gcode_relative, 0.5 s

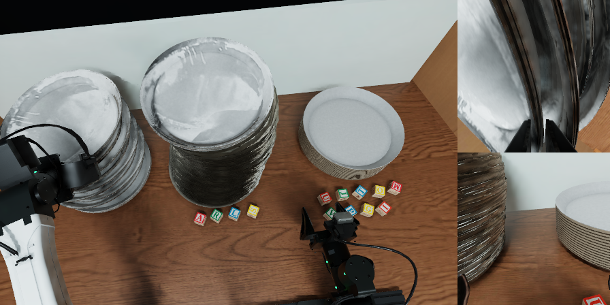R 243 -235 176, 99 6 -8, 6 -100 -6, 92. L 362 394 308, 58 28 -77, -77 -13 -63, 12. Camera 54 11 912, 46 -3 -89, -10 -99 -2

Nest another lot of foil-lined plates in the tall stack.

T2 G91 G1 X-0.9 Y0.0 Z4.1 A0.3 B-0.4 C0.3 S0.1
